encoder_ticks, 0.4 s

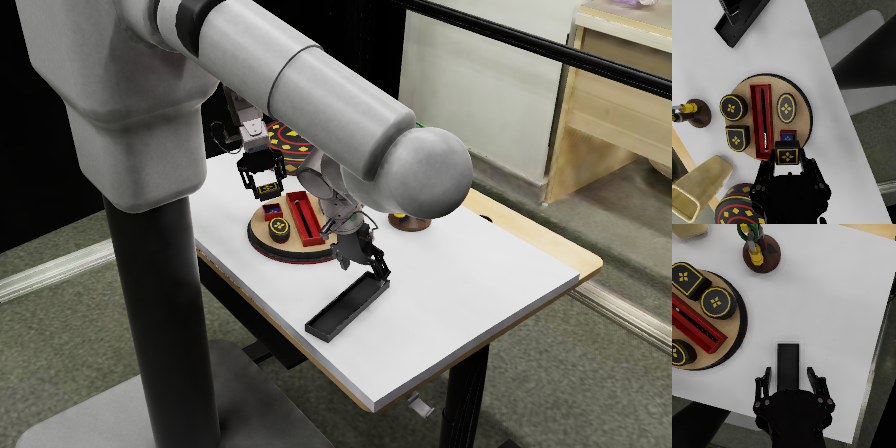R joints 39 68 -94 -125 93 21 -50, 262 -208 58, 33 10 -94, 27 -96 -1, 65. L joints -47 49 89 -121 15 45 -52, 264 83 83, 9 -23 -97, -90 39 -18, 42. Camera -359 -932 783, 51 66 -55, 79 -61 0
2496,2824,983,630,3104,2284,1477,65,1512,2603,3064,671,2215,2560,1456,42

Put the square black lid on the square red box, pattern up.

2496,2824,984,630,3104,2284,1477,66,1525,2583,3066,697,2234,2568,1445,0
